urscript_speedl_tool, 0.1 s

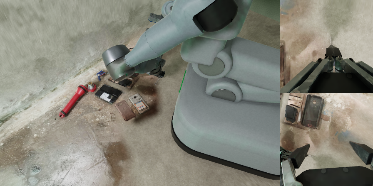R 74 892 1079, -29 96 4, 14 0 99, 101. L 125 999 957, 24 87 43, 87 0 -49, 0. Camera 1019, 0 77 64, 100 0 0

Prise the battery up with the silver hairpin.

speedl(in_tool([0.000, 0.000, 0.000, 0.00, 0.00, 0.00]), a=5) # right
rq_move(0) # right
speedl(in_tool([-0.071, -0.086, -0.134, 0.13, 0.06, -0.60]), a=5) # left
rq_move(255) # left
